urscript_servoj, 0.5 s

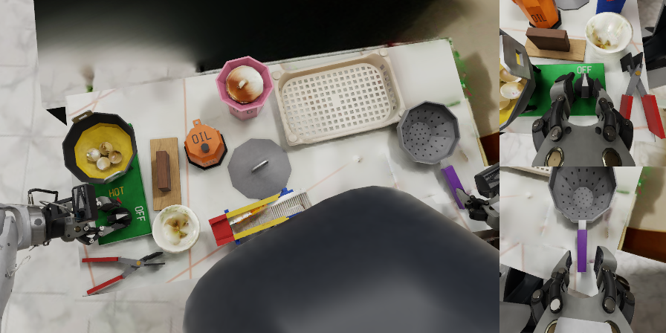R joints -78 16 -12 -117 -5 12 -54, 120 -466 62, 72 3 -69, 3 -100 0, 43. L joints 25 -51 3 -42 107 -51 71, 396 227 46, -19 -80 -57, -97 24 0, 32. Camera 181 19 1011, 19 -9 -98, -44 -90 0
servoj([-1.3616, 0.2837, -0.2136, -2.0369, -0.0802, 0.2088, -0.9477]) # right
rq_move(164) # right
servoj([0.4442, -0.8942, 0.0462, -0.7250, 1.8757, -0.8878, 1.2342]) # left
rq_move(187) # left

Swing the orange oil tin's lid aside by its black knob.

rq_move(162) # right
servoj([0.3676, -0.6996, 0.0851, -1.0388, 1.8301, -0.9193, 1.1792]) # left
rq_move(188) # left
